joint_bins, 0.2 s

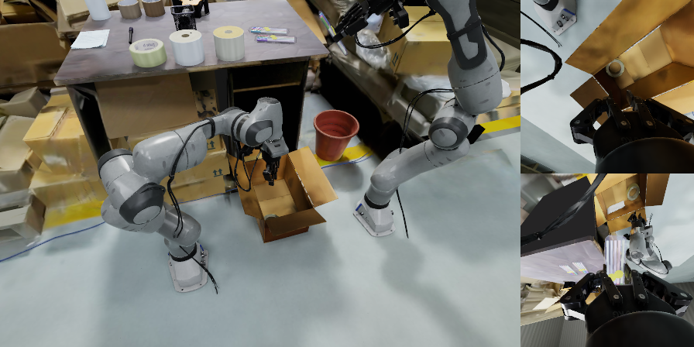R joints 30 -30 4 -73 24 81 -20, 201 -183 846, 26 62 -74, -92 39 0, 42. L joints -46 -25 -25 -129 -21 101 65, 65 54 360, -19 -1 -98, 78 -60 -15, 36. Camera -572 286 1195, 62 -18 -76, -27 -96 0

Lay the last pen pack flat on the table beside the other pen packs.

128 154 132 143 124 137 126 6 120 147 124 125 131 142 165 106
